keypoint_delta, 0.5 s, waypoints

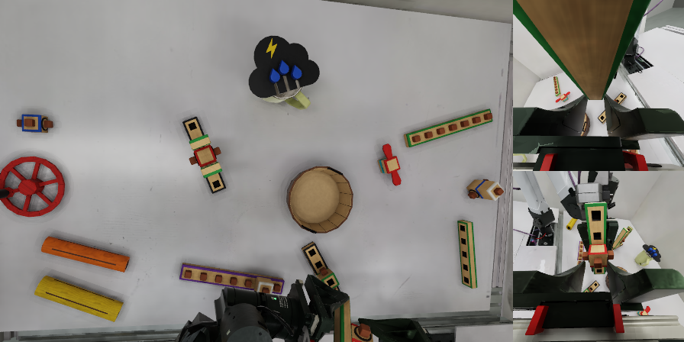R 235 441 -280, -95 13 27, 23 -26 94, 44. L 216 490 -252, 97 2 -24, -23 30 -93, 31. Camera 702, 16 98 -6, 99 -16 0

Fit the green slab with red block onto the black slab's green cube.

R509486494499489495493489487 L462570503507536538493563523
